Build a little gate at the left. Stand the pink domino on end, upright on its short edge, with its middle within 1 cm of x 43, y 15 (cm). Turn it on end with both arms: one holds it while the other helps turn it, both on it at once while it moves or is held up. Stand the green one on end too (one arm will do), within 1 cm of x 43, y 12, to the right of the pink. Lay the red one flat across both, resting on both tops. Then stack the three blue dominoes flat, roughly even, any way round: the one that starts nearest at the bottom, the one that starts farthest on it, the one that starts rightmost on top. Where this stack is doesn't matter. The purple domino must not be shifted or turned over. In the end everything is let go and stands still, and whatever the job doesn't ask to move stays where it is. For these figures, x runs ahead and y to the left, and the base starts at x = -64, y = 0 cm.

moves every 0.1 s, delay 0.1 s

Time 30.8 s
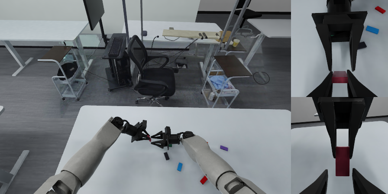C547 R515704352400509499500508600036e585643260 L511699353582557494497493400020e433640257 E500547

R525500499500496494500 L502510502502500509500
R524501498502487485509 L503513503503500512500
R525503498503481477509 L503512506503499513500
R527497506507477474505 L503513506503499513500
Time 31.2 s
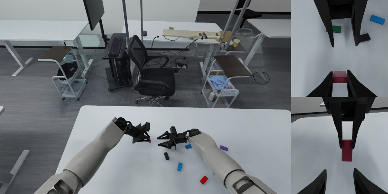C547 R525708347406528482484509598044e592640264 L511706353572570496499495400020e433640258 E500547

R528493511510476474500 L504512505503500513500
R528495510512475473500 L504511504502500511500
R527498505513475474500 L506508504502500509500
R527499504516475476500 L505505505502500507500
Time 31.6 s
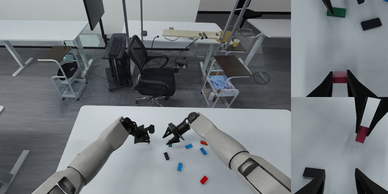C547 R537706351433564462454505589044e599632274 L512711354559581498500498400020e434639260 E500547

R527503501517475477500 L504505504501500506500
R526503501520475479500 L503503503501500504500
R527501503522475480500e532484504 L503501503
R528501502523475482500e537484499
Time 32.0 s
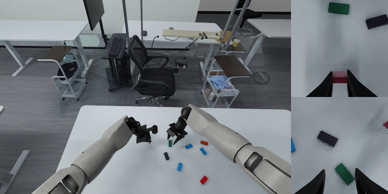C547 R545710350472589465426503568044e607627276 L513712355554584500499500400020e436639261 E500547

R531499503524475484500
R529497505525476488500
R529500502525476489500
R526503499523479491500
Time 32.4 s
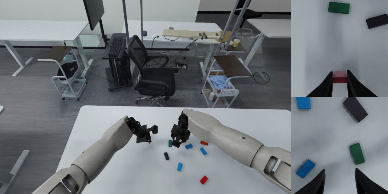C547 R556709353499600497407500538044e620622273 L513713355554584500499500400020e436639262 E500547

R522503497521481494500
R518504496516485496500
R515504494511489497500
R510502497507494499500
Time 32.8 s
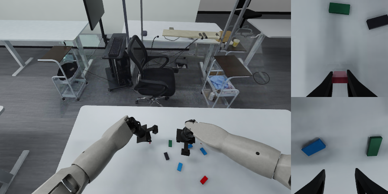C547 R564711353503598521401500515044e631619268 L513713355554584500499500400020e436639262 E500547

R506501499505497500500
R500501498
R499502497
R499502497
